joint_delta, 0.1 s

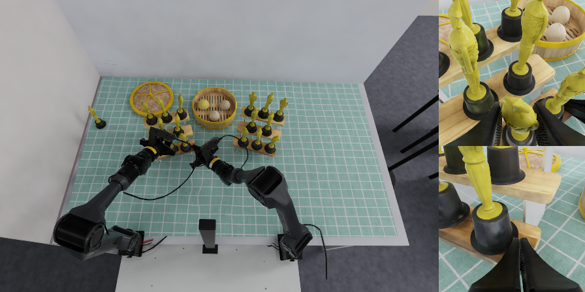R joints 44 123 -59 1 -43 1, 388 81 69, 70 65 -29, 68 -74 -1, 0. L joints -19 79 -44 -4 7 4, 372 186 169, 77 -25 -59, -31 -95 0, 28. Camera -89 -18 1022, 46 -1 -89, 2 -100 2

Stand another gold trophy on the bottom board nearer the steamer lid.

R499517508493520504500 L503506518482482517493
